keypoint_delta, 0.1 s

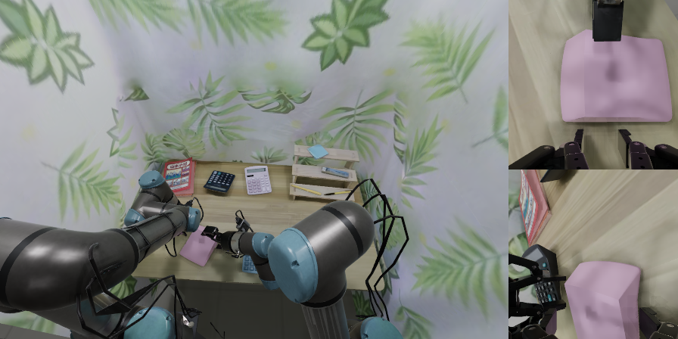R -156 934 399, -69 65 32, 58 76 -29, 88. L -260 951 453, 23 97 -11, -44 0 -90, 41. Camera 986, 2 77 63, 100 -2 0

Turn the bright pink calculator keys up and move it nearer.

R500509501500500500500500500 L500509500502500505498500497
